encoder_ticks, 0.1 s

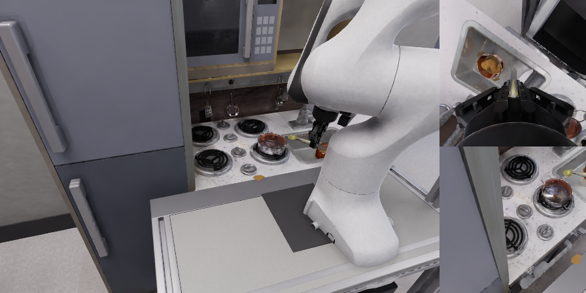R joints -39 14 12 -169 5 191 69, 311 -153 103, 15 -4 -99, -55 83 -12, 17. Camera -308 359 588, 79 -22 -57, -27 -96 0
1605,2207,2184,128,2104,4224,2830,17

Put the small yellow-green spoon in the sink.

1592,2328,2173,171,2084,4302,2807,0
